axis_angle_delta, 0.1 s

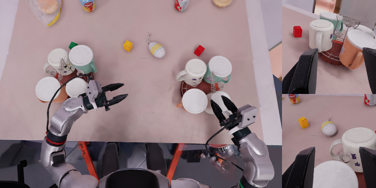R 270 -276 253, 90 38 -23, 35 -92 -15, 39. L 317 38 227, 35 -94 -3, -91 -35 23, 39. Camera 137 -5 853, 26 -3 -97, -2 -100 2

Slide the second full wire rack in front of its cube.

right position: -0.7 -0.1 -0.2; rotation: 0.06 0.97 0.22 0.7; gripper: 4.0
left position: 0.0 0.0 0.0; gripper: 4.0
